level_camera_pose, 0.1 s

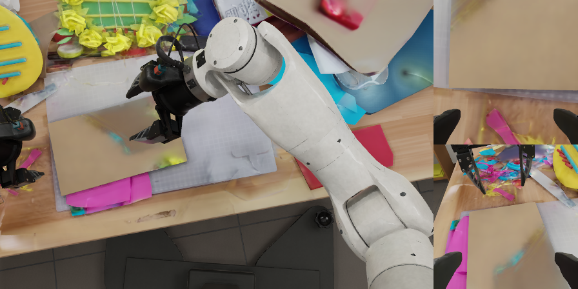R -148 761 229, -77 61 -20, -15 13 98, 82. L -358 836 182, 20 98 6, 28 0 -96, 82. Camera 893, -1 97 23, 100 1 0
R463690307423561480485513598082 L410709295520598506528500404082

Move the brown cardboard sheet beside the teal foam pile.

R463697307438576479479509597082 L410709295520598505528499404082
